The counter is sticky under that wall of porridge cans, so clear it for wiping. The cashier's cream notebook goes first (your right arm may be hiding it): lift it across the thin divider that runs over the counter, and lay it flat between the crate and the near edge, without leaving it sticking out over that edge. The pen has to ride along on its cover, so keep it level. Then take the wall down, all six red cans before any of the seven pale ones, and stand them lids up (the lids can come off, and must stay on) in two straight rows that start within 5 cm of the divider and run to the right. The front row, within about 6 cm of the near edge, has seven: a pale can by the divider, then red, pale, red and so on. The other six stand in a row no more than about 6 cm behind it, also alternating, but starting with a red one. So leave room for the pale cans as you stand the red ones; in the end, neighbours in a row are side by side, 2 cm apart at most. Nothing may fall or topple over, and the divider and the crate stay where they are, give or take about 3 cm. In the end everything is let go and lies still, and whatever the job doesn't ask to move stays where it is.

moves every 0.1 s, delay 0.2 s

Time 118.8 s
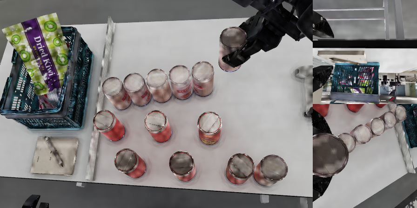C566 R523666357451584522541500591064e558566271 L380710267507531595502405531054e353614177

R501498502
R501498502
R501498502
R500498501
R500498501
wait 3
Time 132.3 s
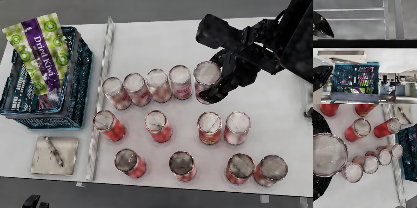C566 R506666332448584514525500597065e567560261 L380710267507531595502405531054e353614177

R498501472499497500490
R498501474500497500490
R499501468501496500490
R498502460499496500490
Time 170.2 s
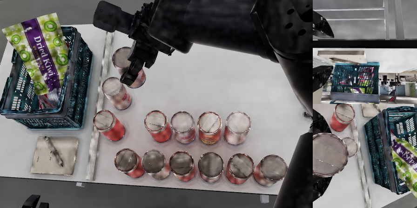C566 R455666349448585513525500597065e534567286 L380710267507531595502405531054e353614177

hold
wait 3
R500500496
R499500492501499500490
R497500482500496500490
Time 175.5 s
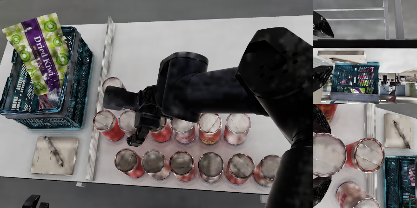C566 R449701319446584504507499600079e533586283 L380710267507531595502405531054e353614177

hold
R502495500
R502490500
R504478500
R504468500
R504458503501502500500
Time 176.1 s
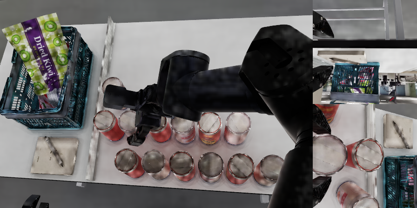C566 R450699318446584504507500600079e535584283 L380710267507531595502405531054e353614177

R504453503501503500500
R501460505501506501500
R498470508501510501500
R495486508500514500500
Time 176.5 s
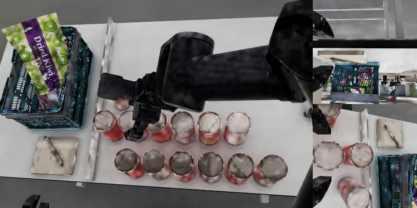C566 R452684319447585506511500599079e541575282 L380710267507531595502405531054e353614177

R492495510500517500500
R490502509500518500500
R489505508499518501500
R489506509499519501500
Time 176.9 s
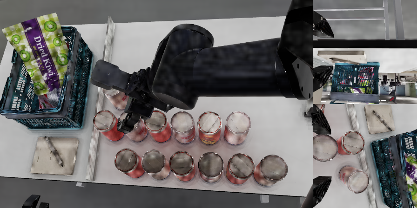C566 R451679323450584519533499594079e542573282 L380710267507531595502405531054e353614177

R490506511500519500500
R488506509500519500500
R488506510499519501500
R489506510499519501500
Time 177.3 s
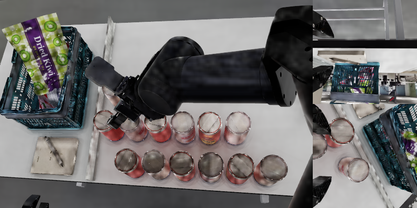C566 R448681328457584532558498582079e539579282 L380710267507531595502405531054e353614177

R490506511500520500500
R488506509500519501505
R488506509499518501505
R493504505499511501500
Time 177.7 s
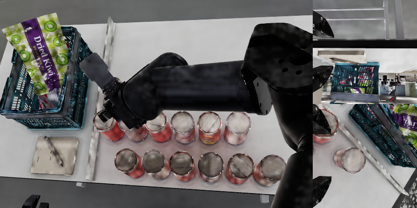C566 R444683333468584543579498562080e534586283 L380710267507531595502405531054e353614177

R493503505500510501500
R496504506500512500500
R492504504499510500500
R495502503500507500500
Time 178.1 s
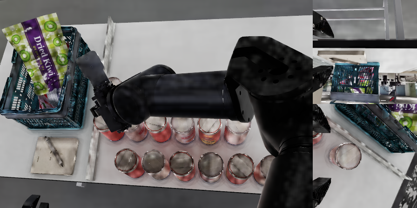C566 R442685336476584548589499546084e529591283 L380710267507531595502405531054e353614177

R495501504500507501500
R496503504500508501500
R495502504500508500500
R496502502499506500500
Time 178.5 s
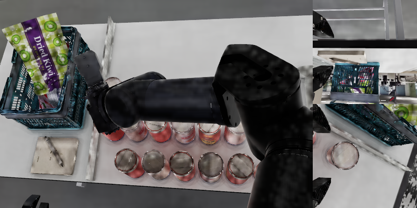C566 R440686338482584551594499535084e525595282 L380710267507531595502405531054e353614177

R496501502499504500500
R499501502
hold
hold
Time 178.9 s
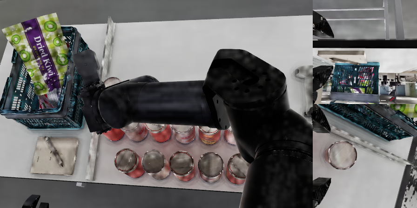C566 R439687339486584552596499528084e522597282 L380710267507531595502405531054e353614177

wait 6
R499504503
R498509506
R497520512
R497529516
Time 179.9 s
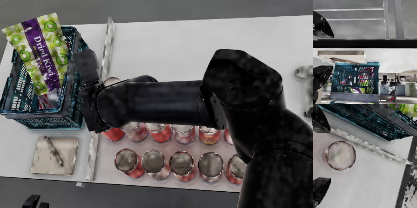C566 R438688340486584552596500527084e520597282 L380710267507531595502405531054e353614177

R500521510
R501518509
R498521512
R500519509
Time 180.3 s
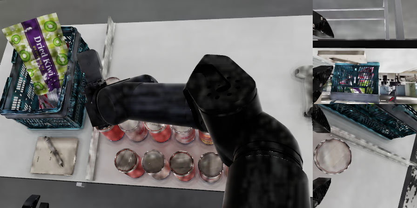C566 R437696345486584552596500527084e514600282 L380710267507531595502405531054e353614177

R502512505e493509495
R501505502501500500464e499507496
R499502499500501501464
R500501499500500500470
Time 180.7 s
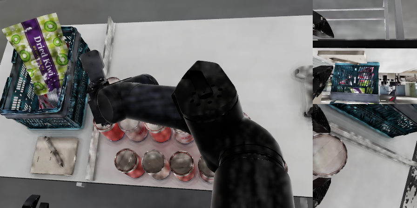C566 R436701348486584552596499527081e509602281 L380710267507531595502405531054e353614177

R501501499500499500484
R501501499500499500484
R501501499500500500484
R501497500
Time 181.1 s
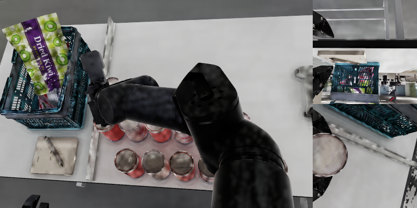C566 R436701348486584552596500527064e509603280 L380710267507531595502405531054e353614177

R501494500
R500478501
R499463503
R497446506
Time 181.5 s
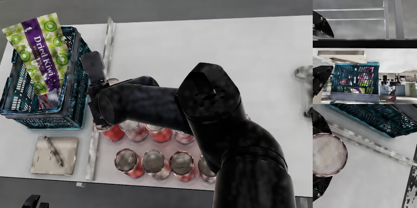C566 R437701347486585551596499527065e511602281 L380710267507531595502405531054e353614177

R496438505
R496435506
R495437506
R497452506
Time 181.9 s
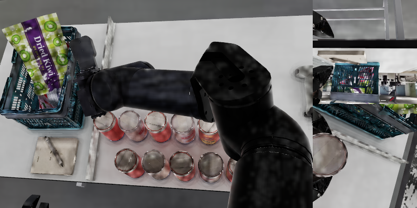C566 R437682346487585551596499527065e517595284 L380710267507531595502405531054e353614177

R497466505
R498483503
R498491503
R499495503
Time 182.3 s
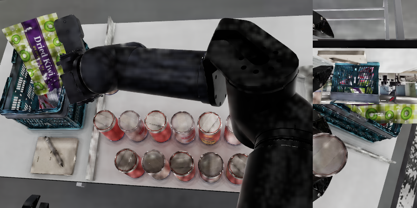C566 R437667347486585551596499527065e521588286 L380710267507531595502405531054e353614177

R499495503
R499495503
R499495503
R499496502
R500498502
hold
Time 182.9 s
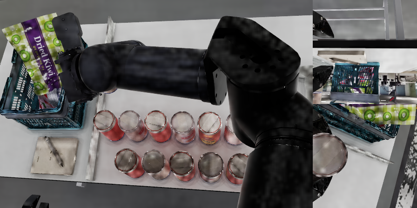C566 R436666347486584552596500527065e521588286 L380710267507531595502405531054e353614177

hold
R499499498500498500490
R499499495500496500490
R498500487500492500490
R498501481500488500490
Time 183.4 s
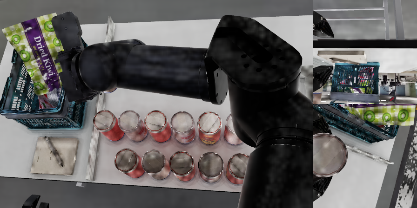C566 R436665347485584552596500528065e522587286 L380710267507531595502405531054e353614177

R497502473500484499490
R497501469500482499490
R496502466499480500490
R496502466500480500490
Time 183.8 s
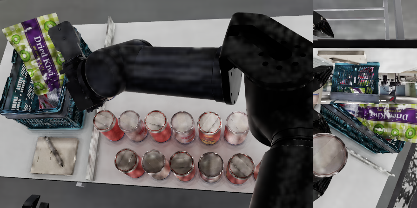C566 R435665339476584548589500545065e527585285 L380710267507531595502405531054e353614177

R497501467500480499490
R496501465500480499490
R497501467500480499490
R497502465499480499490
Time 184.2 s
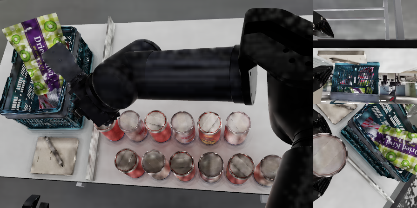C566 R433665326463584539572500569065e532582284 L380710267507531595502405531054e353614177

R497502466500480500490
R497501466500480500490
R498504465499480499490e502487501
R497505465500480499490e500488502
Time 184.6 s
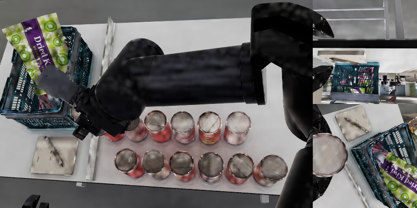C566 R431665313453584527549500587065e535578284 L380710267507531595502405531054e353614177

R498512467500481499490
R497519466499481500490
R498528472499485499490
R498534477499489499490
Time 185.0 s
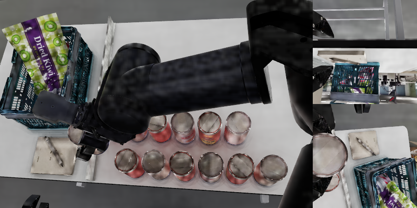C566 R430668300447584513523499597065e536576285 L380710267507531595502405531054e353614177

R499527484499493500490
R501529489499497500490
R500534493499498500490
R501534492
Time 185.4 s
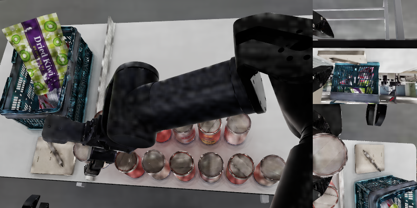C566 R429678294446584506509498600065e533580284 L380710267507531595502405531054e353614177

R501530493
R500526495
R500524495
R500520495
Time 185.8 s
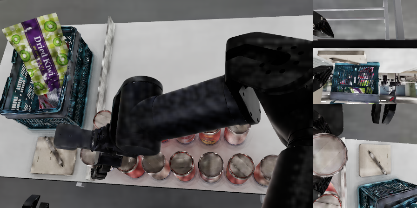C566 R429689293446584506508499600065e531586284 L380710267507531595502405531054e353614177

R500513496
R500511496
R499510496
R500511495
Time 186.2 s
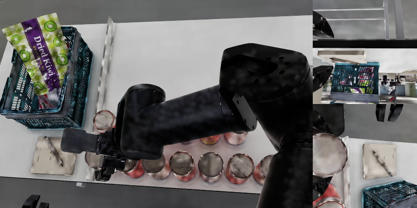C566 R430696293446584505508499600065e530590283 L380710267507531595502405531054e353614177

R500510495
R500510496
R499507496
R499507496
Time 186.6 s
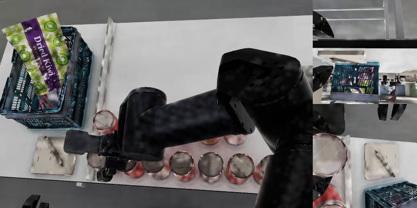C566 R430699293446584505508499600064e529592282 L380710267507531595502405531054e353614177

R499506496
R500505495
R500503495
R499502496
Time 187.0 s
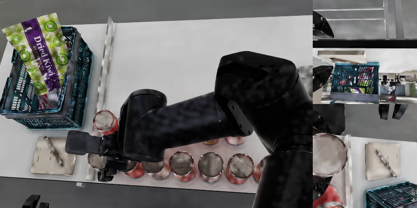C566 R430701293446584505508499600064e528593282 L380710267507531595502405531054e353614177

R499502496
R499502496
R500501497
hold
hold
